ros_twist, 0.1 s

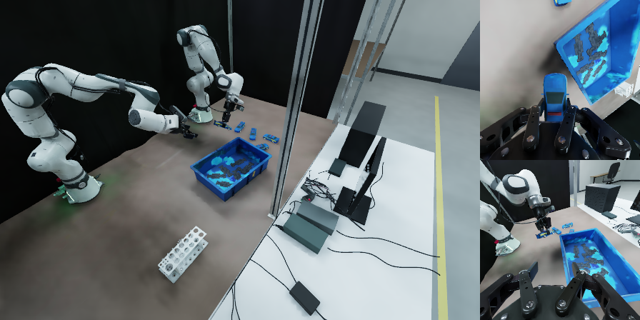R 421 6 338, 10 79 -61, 95 -25 -17, 78. L 391 315 208, -1 -54 -84, 71 -60 38, 50. Camera 1220 -664 1020, -43 61 -67, 82 58 0

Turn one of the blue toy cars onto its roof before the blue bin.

right_twist: {linear: {x: -0.044, y: 0.161, z: -0.031}, angular: {x: 0.26, y: -0.25, z: 0.36}}
right_gripper: {position: 0.078}
left_twist: {linear: {x: 0.005, y: -0.181, z: 0.055}, angular: {x: -0.96, y: 0.95, z: 0.80}}
left_gripper: {position: 0.010}
